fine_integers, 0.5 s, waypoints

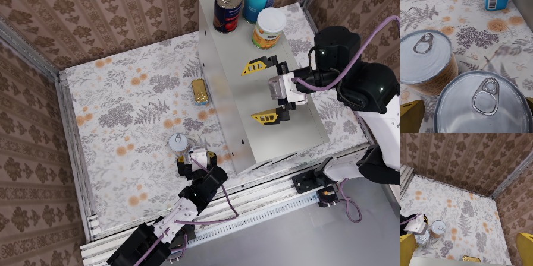R 254 -30 463, 19 91 -37, 91 -1 42, 92. L 221 122 55, 81 -10 -58, -15 -99 -4, 90. Camera 76 153 1006, 23 -8 -97, -31 -95 0
25398,-3003,46313,-13668,-18019,-13823,9242,22072,12188,5511,27515,-2356,14263,8958

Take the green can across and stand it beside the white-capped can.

25438,-366,44767,-13482,-18659,-13453,9300,22031,11298,5401,27121,-2453,13911,3259
